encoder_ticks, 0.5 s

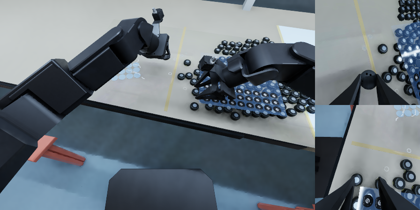R joints -48 49 63 -107 -58 36 51, 471 -107 66, 9 62 -78, 100 -4 9, 39. L joints 48 -18 -54 91 63 28 -63, 630 -6 69, 37 -53 -77, -46 -82 34, 24. Torso joints 120. Base. Camera 217 24 422, 50 0 -87, 0 -100 0
1497,2602,2759,827,1383,2462,2623,39,2594,1846,1436,3080,2764,2364,1329,24,120,0,0,2048

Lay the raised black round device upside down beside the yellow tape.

1437,2557,2837,827,1333,2465,2789,41,2632,1867,1327,3057,2639,2407,1323,14,120,0,0,2048
